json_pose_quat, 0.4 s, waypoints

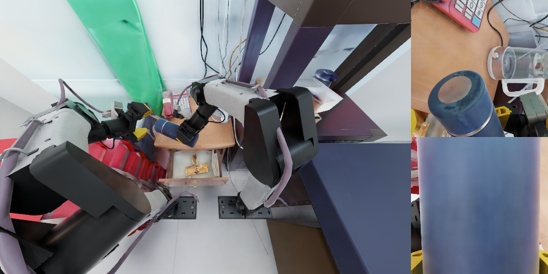R 257 94 494, -26 58 -77, 79 -33 -52, 66. L 287 239 562, 68 -50 -53, 28 -49 82, 92. Camera 0 5 914, 52 0 -85, 0 -100 -1
{"right": {"position": [0.257, 0.094, 0.494], "rotation": [0.339, -0.816, -0.468, -0.033], "gripper": 0.066}, "left": {"position": [0.287, 0.239, 0.562], "rotation": [0.404, 0.821, 0.304, 0.267], "gripper": 0.092}}

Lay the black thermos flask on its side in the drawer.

{"right": {"position": [0.217, 0.054, 0.443], "rotation": [0.177, -0.736, -0.645, -0.105], "gripper": 0.025}, "left": {"position": [0.282, 0.276, 0.570], "rotation": [0.181, 0.861, 0.302, 0.366]}}
